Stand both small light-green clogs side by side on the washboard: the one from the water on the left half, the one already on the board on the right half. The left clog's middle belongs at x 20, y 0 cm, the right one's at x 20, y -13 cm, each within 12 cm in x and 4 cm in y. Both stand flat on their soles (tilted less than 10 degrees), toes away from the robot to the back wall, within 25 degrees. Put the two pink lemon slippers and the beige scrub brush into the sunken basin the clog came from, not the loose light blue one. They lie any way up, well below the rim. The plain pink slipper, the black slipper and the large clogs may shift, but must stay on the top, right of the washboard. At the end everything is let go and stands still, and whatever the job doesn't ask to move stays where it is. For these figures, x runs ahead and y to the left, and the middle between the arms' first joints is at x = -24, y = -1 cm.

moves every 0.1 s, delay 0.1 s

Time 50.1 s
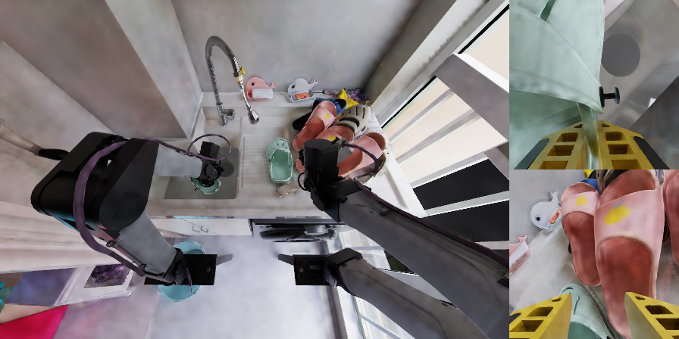C561 R553604324533543584569550447043 L453653326485591538569482570006

L551442481492528504496
L555442484493532503496
L563453490493535503495
L571463494492537502496
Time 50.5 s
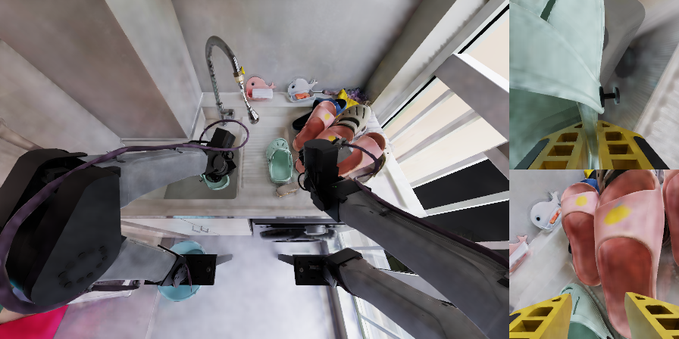C561 R553604324533543584569550447043 L470633323492592539585486550006

L578481501491536501496
L582496506489535501496
L574516508489530502496
L565526507489525502496
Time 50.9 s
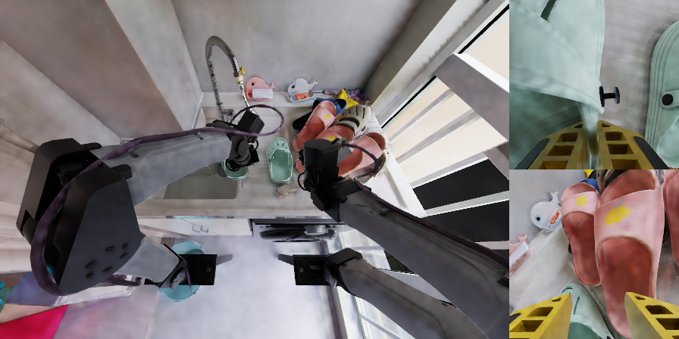C561 R553604324533543584569550447043 L494624326505592538597487519006

L543531503492517501496
L529532502494511500496
L516526500496507499496
L513520501497505498496
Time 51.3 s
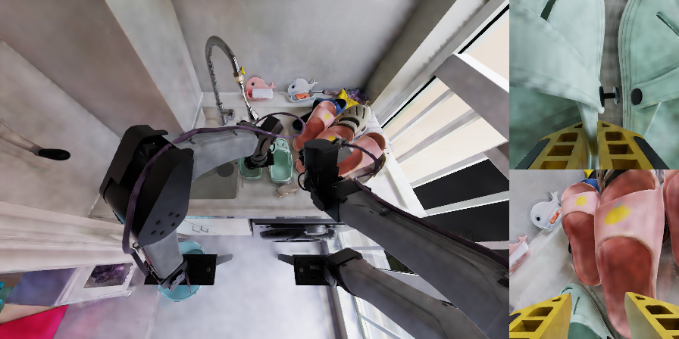C561 R553604324533543584569550447043 L506633328507595531599491505006

L512514501498504498496
L511511500498504498496
L510511499498504498496
L508510499498504498496
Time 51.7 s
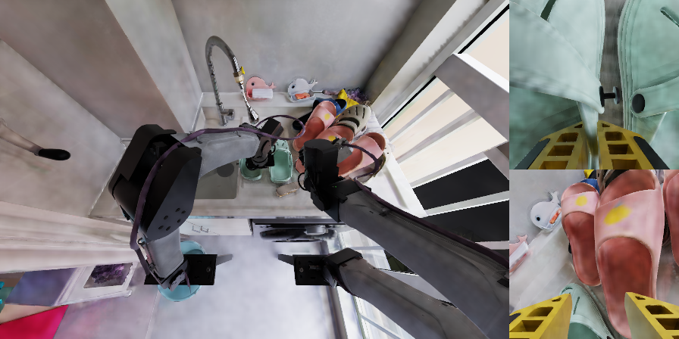C561 R553604324533543584569550447043 L507635328507595531599491505006

L508510498498504498519
L508510497497504499519
L507511495497504499515
L505511495496503499500
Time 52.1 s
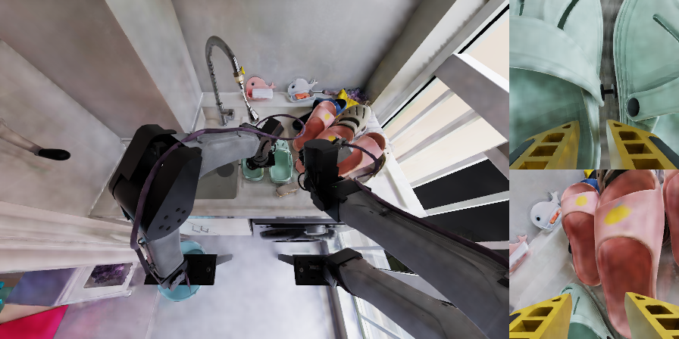C561 R553604324533543584569550447043 L508635329509594532599490504023

L503509496496502500500
L502505497
L502501498
L501498499
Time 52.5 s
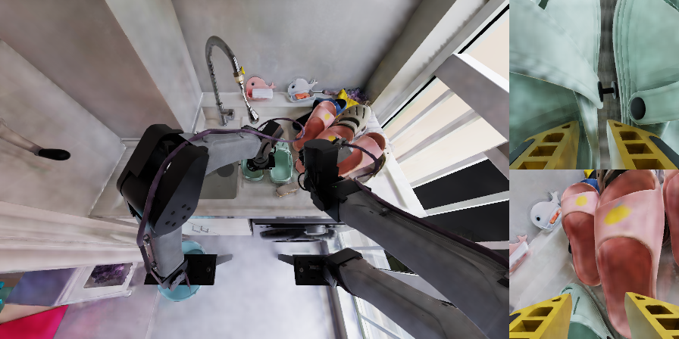C561 R553604324533543584569550447043 L509638328509595529599490502023

L501497500
L501497500
L501498500
hold
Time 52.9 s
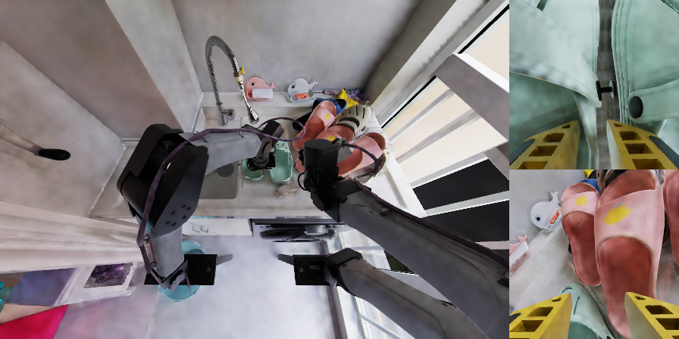C561 R553604324533543584569550447043 L509637328510595528599489502023

hold
hold
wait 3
R503500512503500501500 L498487497
R506501524507501503500 L496474493
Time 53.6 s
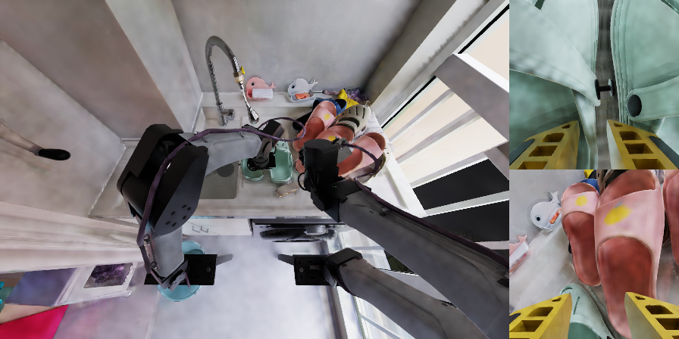C561 R553604324533543584569550447043 L509637328509596528599490502023

R510508533507501503500 L490456487502500500500
R515510537507502502500 L486439483503500499500
R514507535506501501500 L469431479507500500540
R512503533506500501500 L453435475508500502540
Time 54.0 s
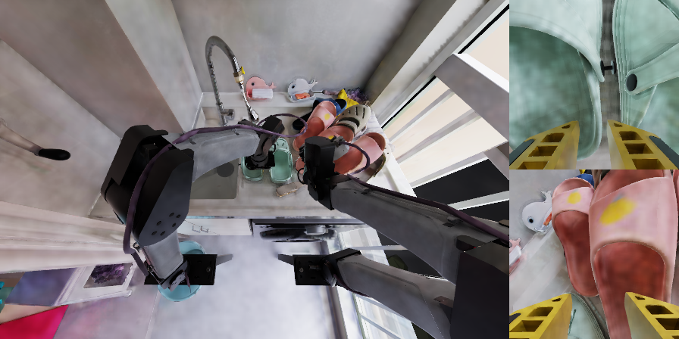C561 R557611332534544583566552446043 L507628324509596527600490502032

R509499528506499500500 L436448470507500506540
R509499524505499500500 L427458470506500509532
R508500519503499499500 L423463472507500509523
R508501516 L424464472507501509508
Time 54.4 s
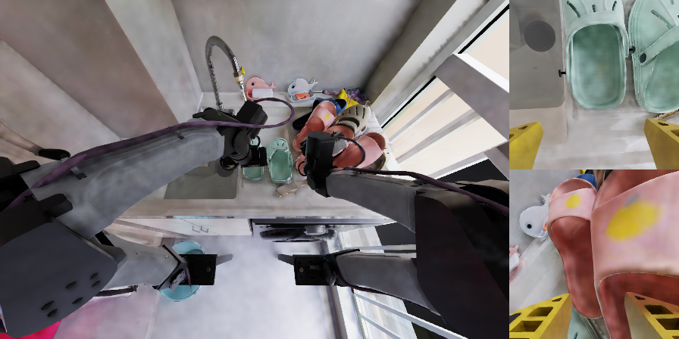C561 R559613340534542584565554447043 L491610316508593535600491501090

R506500511 L424465472507502508500
R505501508 L424466473506503508500
R504500505 L423472473505503507500
R504499504 L425476472504504506500
